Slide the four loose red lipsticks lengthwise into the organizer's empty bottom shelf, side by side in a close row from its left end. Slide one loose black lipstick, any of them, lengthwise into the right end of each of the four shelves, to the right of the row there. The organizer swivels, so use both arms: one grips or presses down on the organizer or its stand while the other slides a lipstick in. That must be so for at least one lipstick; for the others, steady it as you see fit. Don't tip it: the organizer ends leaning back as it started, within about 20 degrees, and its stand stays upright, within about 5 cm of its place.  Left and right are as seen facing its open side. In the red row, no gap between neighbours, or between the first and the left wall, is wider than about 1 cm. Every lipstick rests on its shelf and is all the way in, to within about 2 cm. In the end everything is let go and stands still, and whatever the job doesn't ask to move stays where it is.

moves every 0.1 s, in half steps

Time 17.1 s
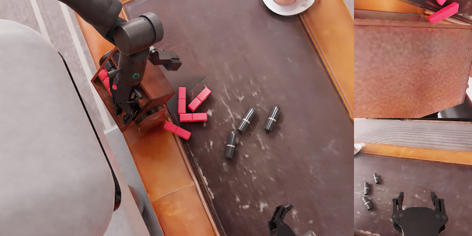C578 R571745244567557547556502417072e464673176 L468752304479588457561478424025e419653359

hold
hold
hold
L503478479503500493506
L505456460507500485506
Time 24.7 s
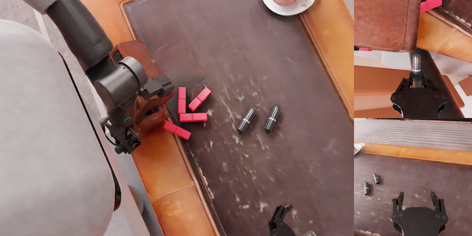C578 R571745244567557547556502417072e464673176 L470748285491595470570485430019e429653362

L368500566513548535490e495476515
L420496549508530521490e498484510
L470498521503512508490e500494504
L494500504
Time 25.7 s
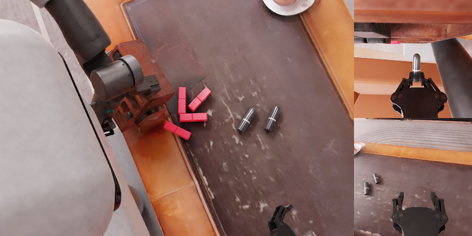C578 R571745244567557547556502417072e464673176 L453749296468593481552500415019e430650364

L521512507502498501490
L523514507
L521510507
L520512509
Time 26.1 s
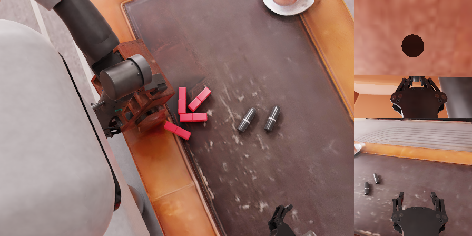C578 R571745244567557547556502417072e464673176 L456752297467593481553501415019e432652363

L522516510
L525518514
L521516512
L521516512
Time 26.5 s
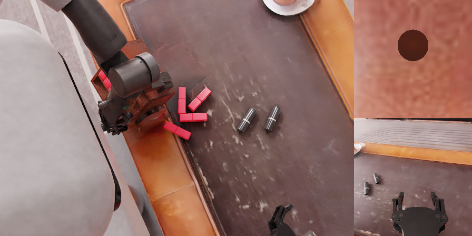C578 R571745244567557547556502417072e464673176 L459755299467593481553501415019e434653362

L524518511
L524518511
L520514509
L515512507
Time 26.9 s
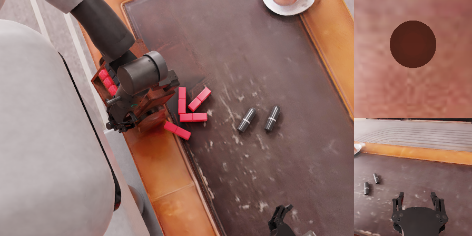C578 R571745244567557547556502417072e464673176 L463758301467593481553501415019e436654361

L509506504498500499514
L505502503500500500505
L504500502
L504500500
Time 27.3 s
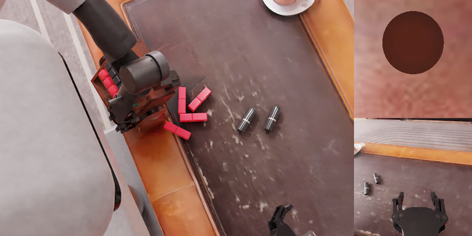C578 R571745244567557547556502417072e464673176 L463759301467593481552501415024e437655361

hold
hold
hold
L508478484498502490507
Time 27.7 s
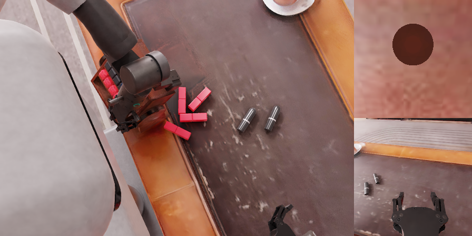C578 R571745244567557547556502417072e464673176 L464758301469593481552501415025e436654361

L512456466497506479507
L529440447495510473505
L545434437496512471500
L557436438497512474500
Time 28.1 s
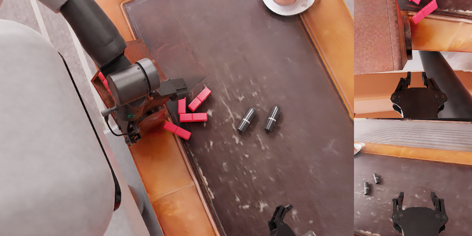C578 R571745244567557547556502417072e464673176 L472747292485597481546490412030e435653363

L560438442496510476500e537504497
L539464468498506486500e528498502
L508488488
L496500498
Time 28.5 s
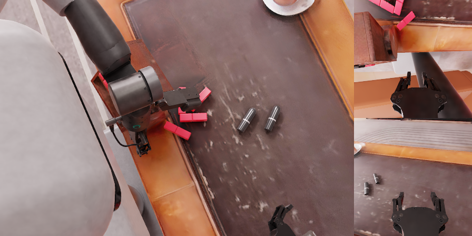C578 R571745244567557547556502417072e464673176 L479741286493598480542485410030e439653362

hold
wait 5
L506504501501498498500e501502498
L525516507504496495500e508508493
L549534514508490493500e520518485
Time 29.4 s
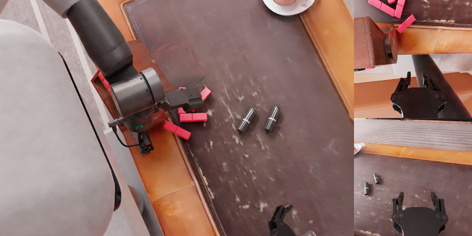C578 R571745244567557547556502417072e464673176 L482743287495598482543486411030e441655361

L574548521511484492500e529526476
L596556527516482490500e539534468
L612560530518478486500e546538458
L620560532518476484500e551538451
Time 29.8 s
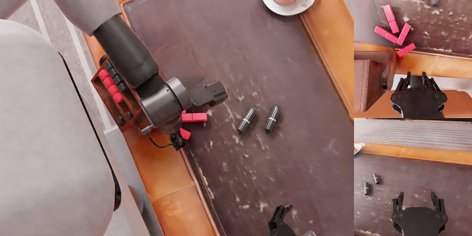C578 R571745244567557547556502417072e464673176 L502755292505600494554492416030e449661354

L623558535520474485500e554536446
L621552534520472485500e556534438
L615546532520472485500e555530433
L606540529519472487500e554526430
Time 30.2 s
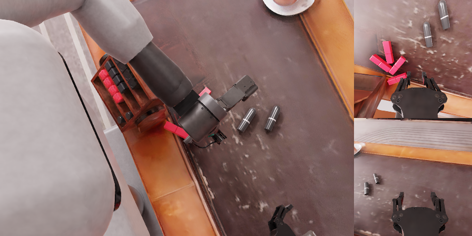C578 R571745244567557547556502417072e464673176 L526765299516598511569497427030e460668341

L595534524519474487500e551520429
L580526522517476488500e545516433
L563520516515480492500e538510436
L549514514513482495500e533506443
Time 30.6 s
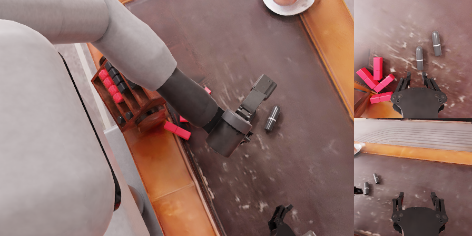C578 R571745244567557547556502417072e464673176 L540770303521595524578499437030e468671329

L538510509509484495500e526502453
L526506510507488494500e518500466
L515504507505494498500e509500480
L505502503e504500491
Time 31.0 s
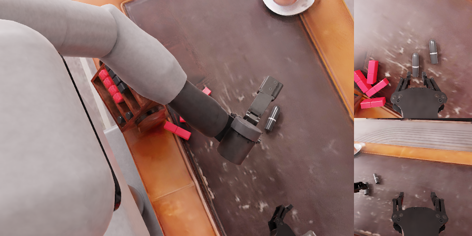C578 R571745244567557547556502417072e464673176 L546771304521593531583500444030e473671321

hold
hold
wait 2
L499512502
L497524501
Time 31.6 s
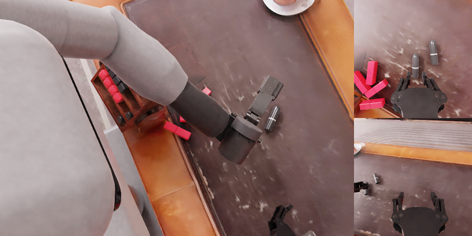C578 R571745244567557547556502417072e464673176 L546772304521593531583500444030e473671321

L496526498
L495528497
L497530496
L495528497
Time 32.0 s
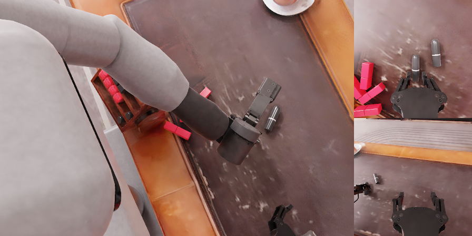C578 R571745244567557547556502417072e464673176 L546778305521593531583500444030e474672316

L495522497
L495518497
L495510496500500500470
L495506496500500500470
